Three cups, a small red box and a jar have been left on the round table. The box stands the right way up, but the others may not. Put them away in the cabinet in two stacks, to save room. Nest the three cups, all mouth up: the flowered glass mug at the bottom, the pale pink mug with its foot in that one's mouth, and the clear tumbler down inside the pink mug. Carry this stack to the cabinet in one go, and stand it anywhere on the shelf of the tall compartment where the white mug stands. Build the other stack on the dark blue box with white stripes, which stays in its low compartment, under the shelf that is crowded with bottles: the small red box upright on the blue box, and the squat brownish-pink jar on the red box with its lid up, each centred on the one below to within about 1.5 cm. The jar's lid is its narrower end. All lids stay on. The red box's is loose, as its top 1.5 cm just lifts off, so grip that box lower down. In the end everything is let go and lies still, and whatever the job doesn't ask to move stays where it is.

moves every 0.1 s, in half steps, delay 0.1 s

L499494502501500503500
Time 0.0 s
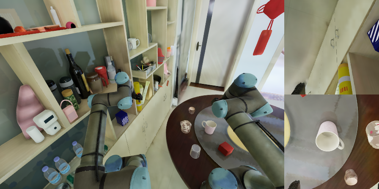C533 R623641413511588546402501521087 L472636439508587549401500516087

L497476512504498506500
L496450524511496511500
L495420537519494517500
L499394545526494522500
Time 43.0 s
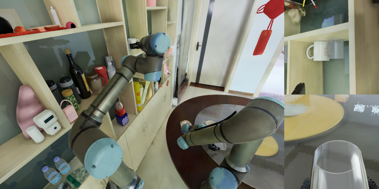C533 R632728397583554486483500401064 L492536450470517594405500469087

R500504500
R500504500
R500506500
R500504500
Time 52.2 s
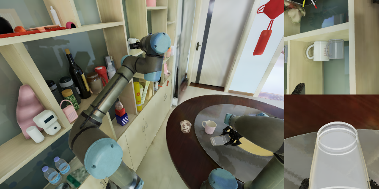C533 R638715401448585512497485599067 L492536450470517594405500469087

R497464527519476471490
R497464527520474474490
R497464527520474474490
R498464525521474472490
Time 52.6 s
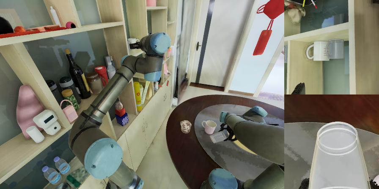C533 R638708406462591515478475594067 L492536450470517594405500469087

R497462527519476471490
R497462527519476471490
R497464527518474473490
R498464525521474472490
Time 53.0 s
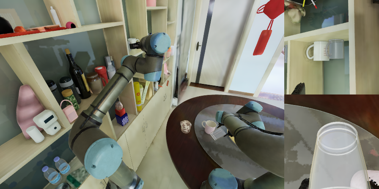C533 R637702411476595522459470586067 L492536450470517594405500469087

R497464527521474472490
R497462527521476472490
R497462527519476471490
R497462527519476471490
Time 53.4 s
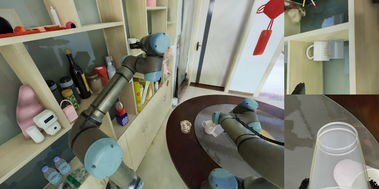C533 R637695416489594531440469574067 L492536450470517594405500469087

R497462527519474471490
R497462527518474473490
R497462527520474474490
R497462527520476474490
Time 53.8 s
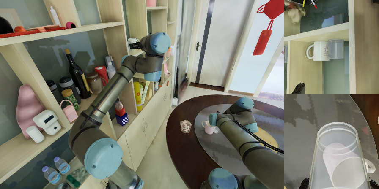C533 R637688421499591541424473559067 L492536450470517594405500469087

R497462527521476472490
R497462527519476471490
R497462527519474471490
R497462527519474471490
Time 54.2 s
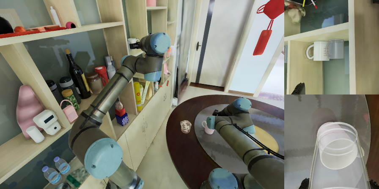C533 R636682426507586551413480545067 L492536450470517594405500469087

R497462527521474472490
R497462527521476472490
R497462527520476474490
R497468523516480478490
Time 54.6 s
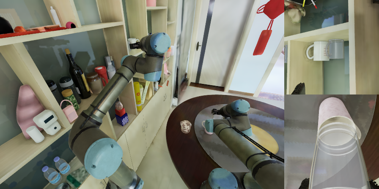C533 R636675431512577563405492529067 L492536450470517594405500469087

R498476516511484483490
R499490508506492490490
R499496502502496494490
hold
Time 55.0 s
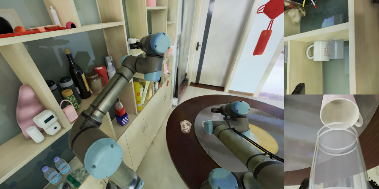C533 R636671434514571569402500520067 L492536450470517594405500469087

hold
hold
hold
R499520513
R498570532
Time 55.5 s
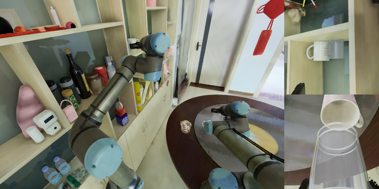C533 R635671434514571569402500519067 L492536450470517594405500469087

R495618543
R493610532
R496558514
R499516502
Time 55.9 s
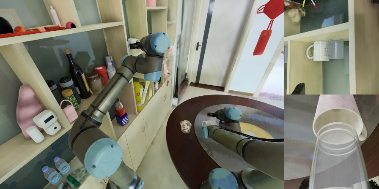C533 R634688440514571569402500519067 L492536450470517594405500469087

hold
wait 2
R501512498
R501522498
R501532498
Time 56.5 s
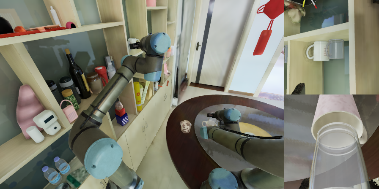C533 R634690440514571569402500519067 L492536450470517594405500469087

R500532500
R500534500
R500532500
R501534498
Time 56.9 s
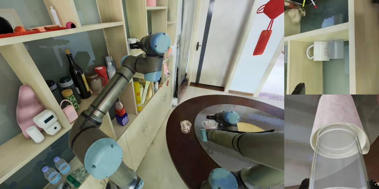C533 R635695440514571569402500519067 L492536450470517594405500469087

R500532500
R500534500
R500528500
R501528498
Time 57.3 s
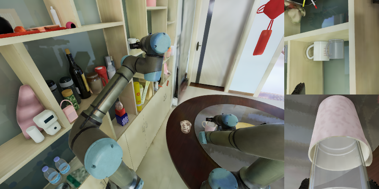C533 R635702440514571569402500519067 L492536450470517594405500469087

R500526500
R500524500
R500520500
R500518500
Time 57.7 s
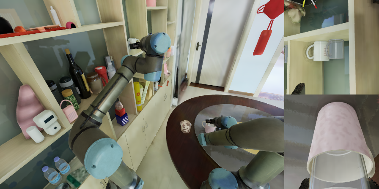C533 R635705440514571569402500520067 L492536450470517594405500469087

R500516500
R501512498
R501510498
R501508498
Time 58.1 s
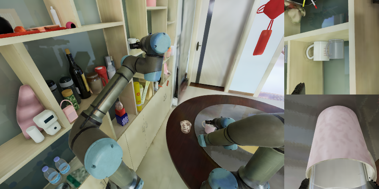C533 R635708440514571569402500520067 L492536450470517594405500469087

R498506499
R498502499500500500521
R500500500500500500521
R500500500500500500521
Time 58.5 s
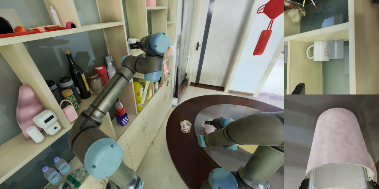C533 R635709440514571569402500520071 L492536450470517594405500469087

R500500500500500500514
R496488488
R495476476
R491456466
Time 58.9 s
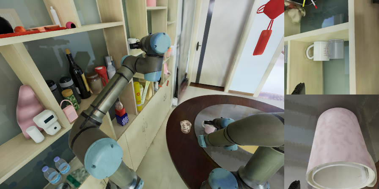C533 R634708439514571569402500520087 L492536450470517594405500469087

R489444465
R471444481500492489500
R457452499501482477500
R444460514501476468500
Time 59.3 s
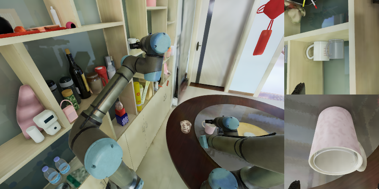C533 R631698434515570570402504517087 L492536450470517594405500469087

R447458513501476468500
R445460512501476468500
R447460513501476468500
R447460513501476468500
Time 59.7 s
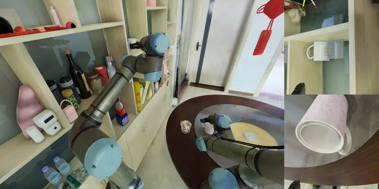C533 R621691436518566573403525502087 L492536450470517594405500469087

R447458513501476468500
R444456514501476468500
R444456514501476468500
R446456514501476468500
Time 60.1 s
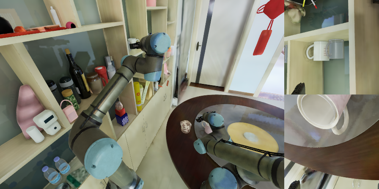C533 R610682439520561576413546486087 L492536450470517594405500469087

R446456514501474468500
R446456514501474468500
R444456514502476470500
R444456514502476470500
